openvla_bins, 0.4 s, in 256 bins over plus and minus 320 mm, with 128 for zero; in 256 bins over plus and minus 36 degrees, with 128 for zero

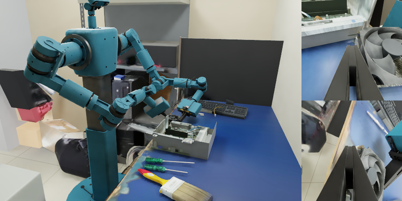R 97 94 1563, 53 44 72, 81 -52 -27, 0. L 193 126 1513, -57 70 -42, -76 -27 59, 0. Camera 671, 0 -94 -34

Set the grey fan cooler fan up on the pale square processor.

129 132 129 128 128 128 0 128 129 128 128 128 128 0
